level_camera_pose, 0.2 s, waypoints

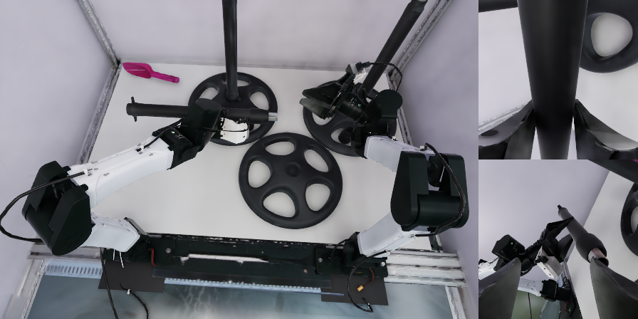R 184 561 481, -84 -11 54, 12 92 38, 72. L -97 644 486, 23 54 81, -4 83 -55, 37. Camera 825, 0 89 46, 100 0 0
R546640370416489554512592538072 L476661371523554581496583445037

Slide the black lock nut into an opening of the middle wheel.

R545644370416491553511594533072 L479652373528543586503589454000
